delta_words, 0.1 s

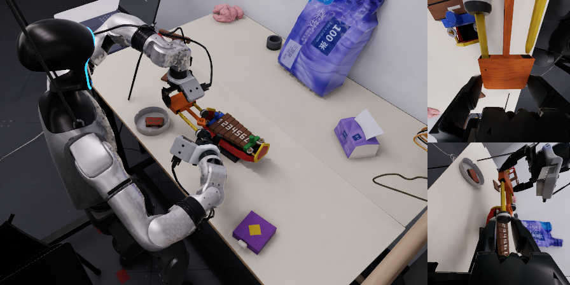R -33 701 650, -19 25 95, 41 -86 31, 24. L -102 695 786, -7 100 7, -79 -2 -61, 72. Camera 851, 0 75 66, 100 0 0

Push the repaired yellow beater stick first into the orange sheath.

R right 0 close 11 L tipaway 0 close 14
